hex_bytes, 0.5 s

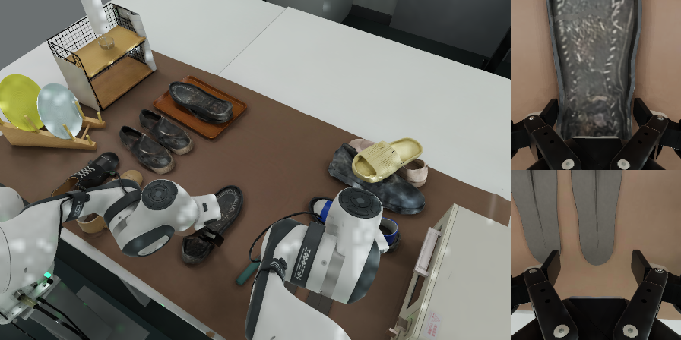R 173 839 301, 0 100 0, 89 0 -45, 74. L -143 946 473, 14 97 21, 87 -1 -49, 87. Camera 965, 0 80 60, 100 -1 0

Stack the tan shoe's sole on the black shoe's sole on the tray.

7FB7F97FA80080080026F800800800800800800000
